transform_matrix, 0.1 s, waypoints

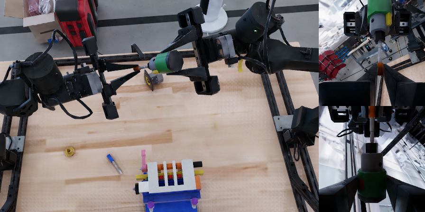R 51 -50 435, -40 89 23, -78 -20 -60, 40. L 81 25 371, 26 -97 -2, -78 -19 -60, 9. Camera -271 -10 904, 44 -3 -90, -8 -100 -1
right matrix: 0.486 -0.778 -0.399 0.051 0.414 -0.197 0.889 -0.050 -0.770 -0.597 0.226 0.435; gripper: 0.040
left matrix: -0.575 -0.777 0.256 0.081 -0.169 -0.193 -0.966 0.025 0.801 -0.599 -0.021 0.371; gripper: 0.009

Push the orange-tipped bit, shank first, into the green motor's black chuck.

right matrix: 0.485 -0.778 -0.399 0.051 0.412 -0.199 0.889 -0.050 -0.771 -0.596 0.224 0.435; gripper: 0.000
left matrix: -0.573 -0.776 0.263 0.080 -0.166 -0.204 -0.965 0.022 0.802 -0.597 -0.012 0.373; gripper: 0.000
